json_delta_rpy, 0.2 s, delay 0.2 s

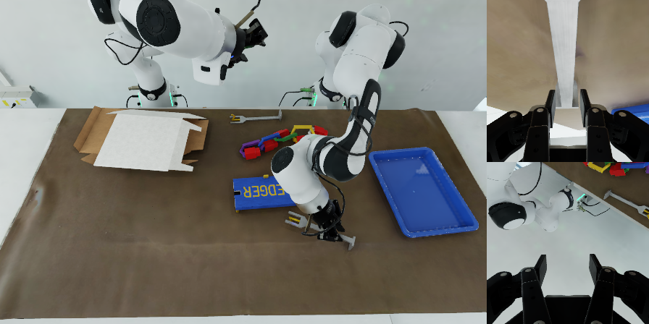R 398 1 453, -67 48 -57, 7 -73 -68, 56. L 724 269 52, 26 59 -77, -91 42 2, 30. Camera 1041 -46 876, -58 3 -82, 2 100 2

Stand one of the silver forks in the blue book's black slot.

{"left": {"position": {"x": 1.3, "y": 2.8, "z": -5.2}, "rotation": {"roll": -0.1, "pitch": -0.1, "yaw": 0.0}, "grip": 0.35}}
